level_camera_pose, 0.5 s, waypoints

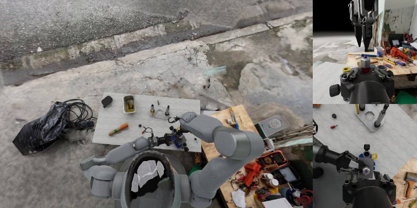R 186 1119 249, -1 100 -2, 80 2 60, 47. L 192 1200 242, 94 26 22, 23 -1 -97, 26. Camera 1553, 1 92 39, 100 -1 0
R547780312499600498580502560047 L548800310594526522523499403026

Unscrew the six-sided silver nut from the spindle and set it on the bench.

R548780310500600499583501556048 L548800310594526522523499403000
